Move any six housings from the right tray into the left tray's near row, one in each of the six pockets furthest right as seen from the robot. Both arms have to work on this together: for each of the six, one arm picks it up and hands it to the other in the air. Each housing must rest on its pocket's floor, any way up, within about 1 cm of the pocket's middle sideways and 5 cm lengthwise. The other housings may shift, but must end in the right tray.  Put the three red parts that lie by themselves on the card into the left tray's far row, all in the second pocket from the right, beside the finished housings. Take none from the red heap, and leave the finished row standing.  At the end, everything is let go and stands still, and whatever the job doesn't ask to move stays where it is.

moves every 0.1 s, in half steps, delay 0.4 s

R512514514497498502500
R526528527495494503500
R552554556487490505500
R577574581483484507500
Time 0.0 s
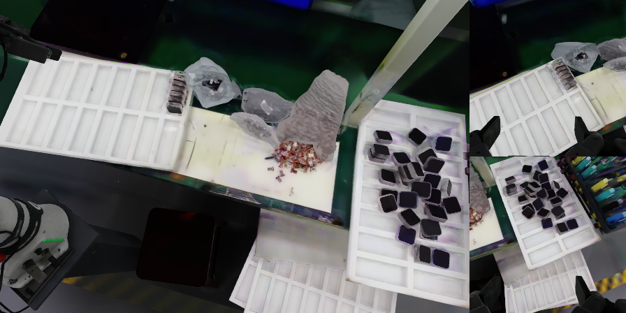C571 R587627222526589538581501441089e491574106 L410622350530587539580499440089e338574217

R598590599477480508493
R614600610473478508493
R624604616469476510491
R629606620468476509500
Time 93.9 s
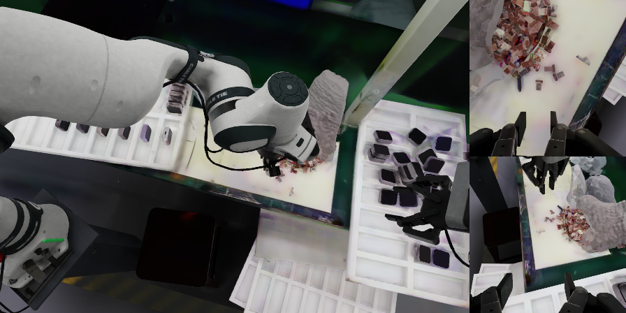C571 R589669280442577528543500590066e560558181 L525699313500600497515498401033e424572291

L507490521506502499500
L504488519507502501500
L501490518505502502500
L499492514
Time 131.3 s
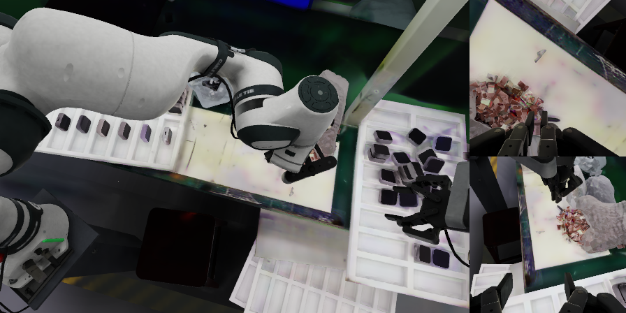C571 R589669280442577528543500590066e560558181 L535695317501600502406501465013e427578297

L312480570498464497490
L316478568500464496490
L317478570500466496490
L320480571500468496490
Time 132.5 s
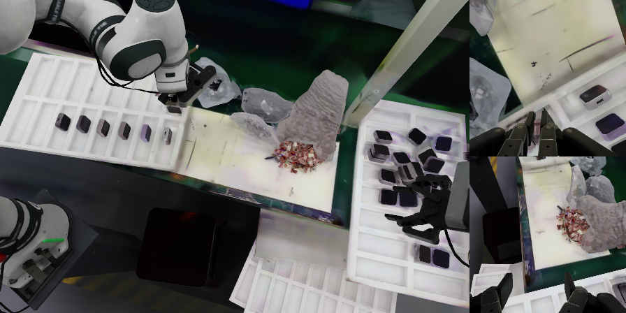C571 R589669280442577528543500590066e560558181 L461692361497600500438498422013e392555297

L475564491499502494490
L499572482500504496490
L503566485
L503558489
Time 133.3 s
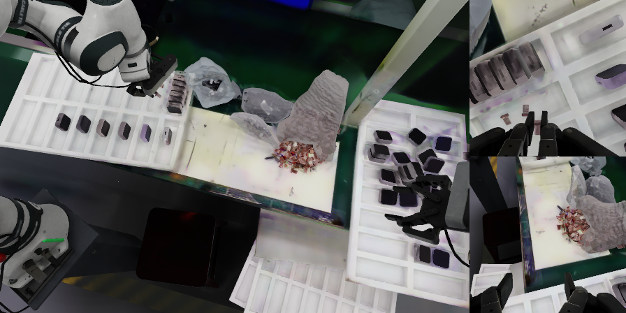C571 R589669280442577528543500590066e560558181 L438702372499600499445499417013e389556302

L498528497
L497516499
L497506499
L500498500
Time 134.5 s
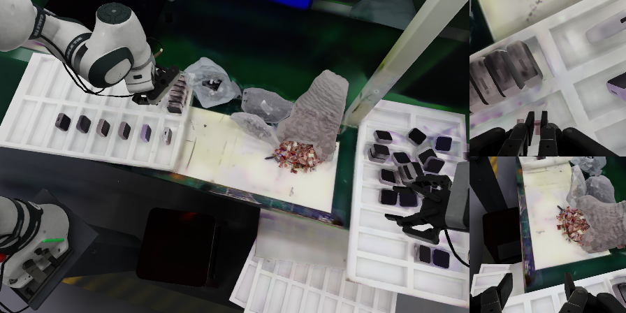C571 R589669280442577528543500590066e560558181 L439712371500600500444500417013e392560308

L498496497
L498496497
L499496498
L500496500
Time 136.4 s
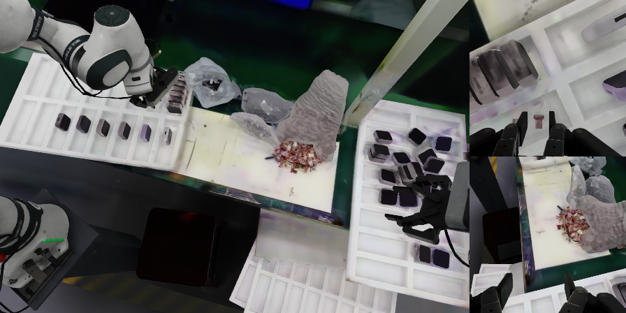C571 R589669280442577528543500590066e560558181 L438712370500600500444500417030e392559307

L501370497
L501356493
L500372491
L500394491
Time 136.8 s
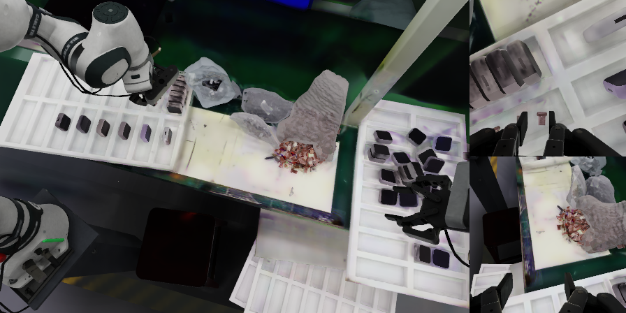C571 R589669280442577528543500590066e560558181 L438709371500600501444501417030e390558305

L500436491
L501468490495502498500
L502492492493502499500
L504502491493502499500
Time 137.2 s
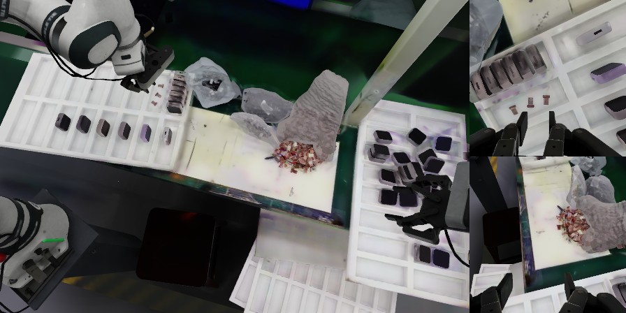C571 R589669280442577528543500590066e560558181 L438690372500600502445502417030e384552294

L504502491493502499500
L505502493493502499500
L504500495495502498500
L504500500
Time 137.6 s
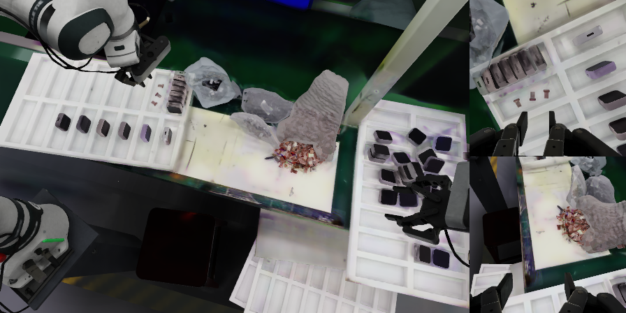C571 R589669280442577528543500590066e560558181 L438684372500600503445502417030e382550290

L505498504
L505498504
L505500504
L505502504
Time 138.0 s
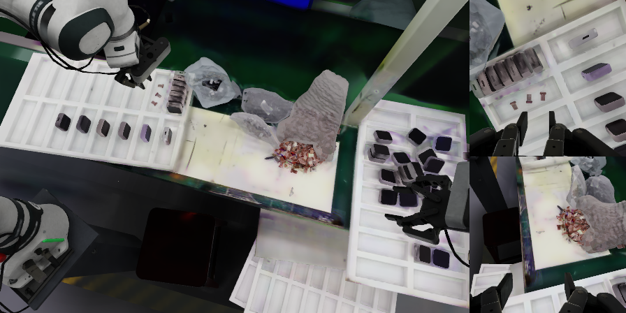C571 R589669280442577528543500590066e560558181 L438684370500600501444500417030e382550290

L502502503
hold
hold
hold
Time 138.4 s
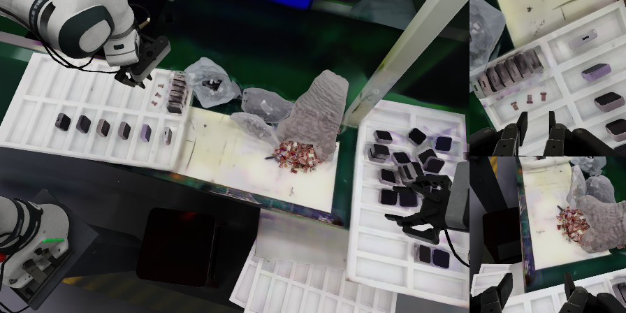C571 R589669280442577528543500590066e560558181 L438684370500600500444500417030e382550290

hold
hold
hold
hold
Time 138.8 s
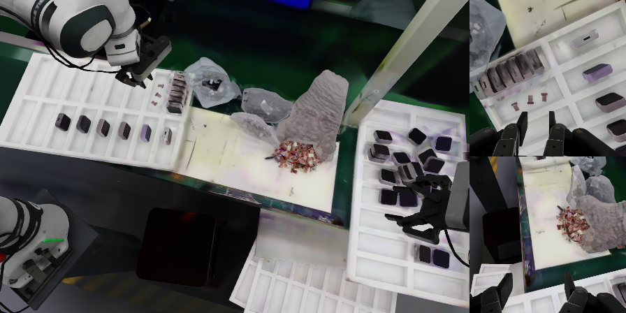C571 R589669280442577528543500590066e560558181 L439684371500600500444500417030e382550290

hold
hold
hold
hold
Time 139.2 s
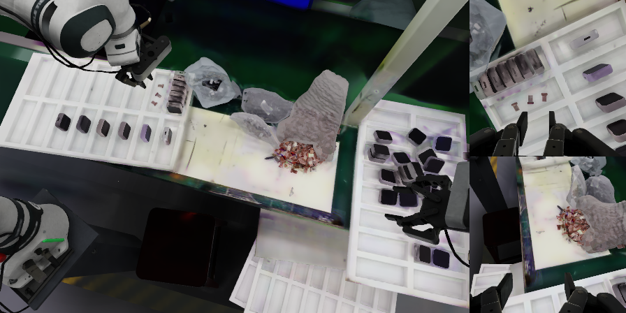C571 R589669280442577528543500590066e560558181 L439684371500600500444500417030e382550290

hold
hold
hold
hold
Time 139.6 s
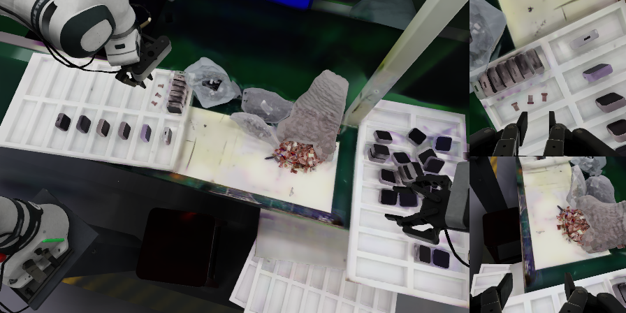C571 R589669280442577528543500590066e560558181 L439684371500600500444500417030e382550290

done
